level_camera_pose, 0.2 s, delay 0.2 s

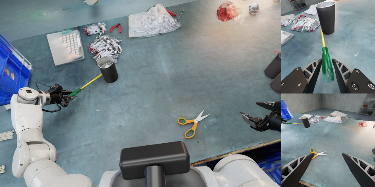R 378 632 293, -39 59 71, 88 0 48, 82. L -459 821 514, 46 72 52, 67 10 -74, 28. Camera 914, -7 85 52, 100 8 0
R594658323461559571588500548082 L385705378546572552567510426028

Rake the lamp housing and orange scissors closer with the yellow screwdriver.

L385705379538569561578512439000
